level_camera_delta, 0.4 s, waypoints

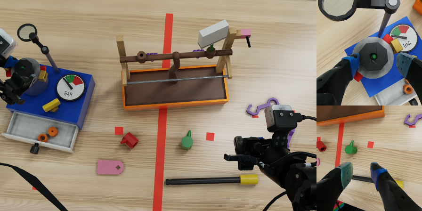R 169 760 190, -33 77 55, 94 34 8, 22. L -286 767 345, 43 76 48, 75 0 -66, 52. Camera 910, 0 94 33, 100 0 0

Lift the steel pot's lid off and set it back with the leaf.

R500500500500500500499 L497501507499489500492
